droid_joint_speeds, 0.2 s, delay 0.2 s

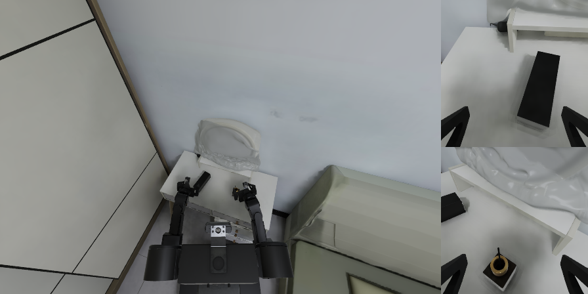R joints -2 7 5 -114 -9 9 50, 444 -146 147, 87 26 -41, 30 -95 4, 99. L joints 8 -9 -3 104 11 -8 -53, 486 192 114, 84 -17 -52, -22 -97 -4, 99. Camera -78 -11 1206, 63 0 -78, -1 -100 -1

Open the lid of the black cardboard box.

[-0.22, 0.05, 0.21, 0.11, -0.18, 0.27, 0.14, 0.01, 0.35, -0.03, -0.16, -0.46, 0.25, -0.29, -0.16, 0.06]
